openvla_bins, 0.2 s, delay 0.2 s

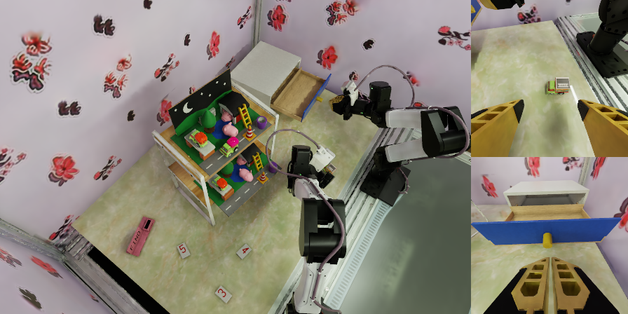R 379 -213 1192, -76 -27 59, 57 -70 42, 1. L 304 37 1095, 61 -16 78, 65 66 -38, 79. Camera 1024, 0 -52 -86

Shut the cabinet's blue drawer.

128 128 128 128 128 127 3 128 128 128 128 128 128 217
